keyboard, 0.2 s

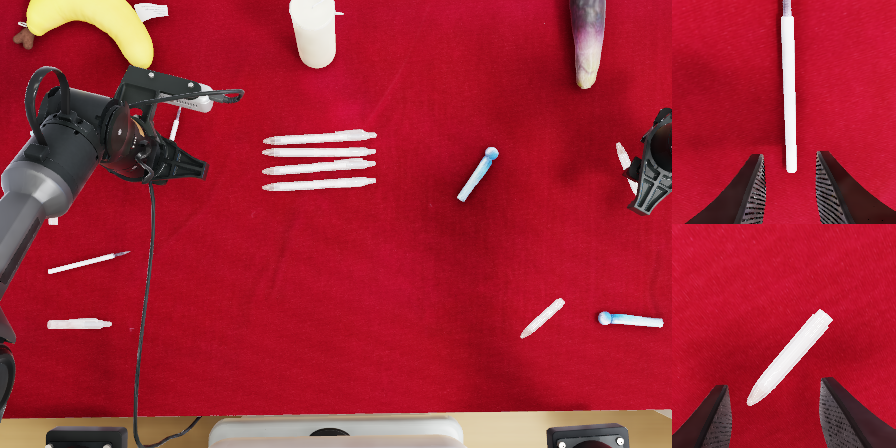R 381 805 120, 1 100 0, -50 0 -87, 42. L -233 809 116, 0 100 -2, 97 0 -25, 23. Camera 853, -1 100 5, 100 1 0

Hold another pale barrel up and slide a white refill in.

L> a1 w1
